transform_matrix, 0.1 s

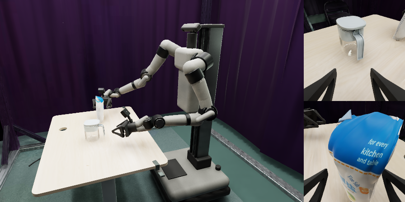R 598 -225 99, 34 92 -21, 94 -34 -1, 89. L 542 110 87, 78 -57 -27, -59 -81 0, 54. Base. Camera 668 1098 614, -31 -89 -34, -95 33 0
right matrix: 0.077 0.939 0.335 0.598 0.195 -0.344 0.919 -0.225 0.978 -0.005 -0.210 0.099; gripper: 0.089
left matrix: 0.218 -0.591 0.777 0.542 -0.165 -0.807 -0.568 0.110 0.962 -0.004 -0.273 0.087; gripper: 0.054
base: 0.000 0.000 0.000

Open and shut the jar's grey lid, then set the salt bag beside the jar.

right matrix: 0.074 0.941 0.329 0.600 0.195 -0.337 0.921 -0.221 0.978 -0.004 -0.209 0.097; gripper: 0.090
left matrix: 0.202 -0.620 0.759 0.538 -0.165 -0.785 -0.597 0.114 0.965 -0.005 -0.261 0.089; gripper: 0.055
